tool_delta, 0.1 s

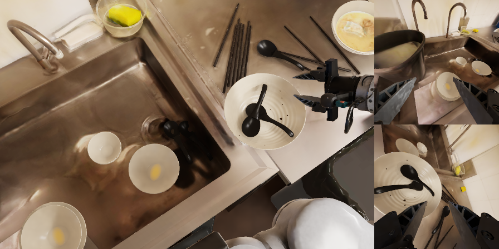R 267 805 368, -69 61 39, -16 -66 73, 43. L -438 784 -73, -13 60 79, 99 1 16, 78. Camera 1111, 0 95 32, 100 0 0

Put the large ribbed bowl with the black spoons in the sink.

R494488490502501482495
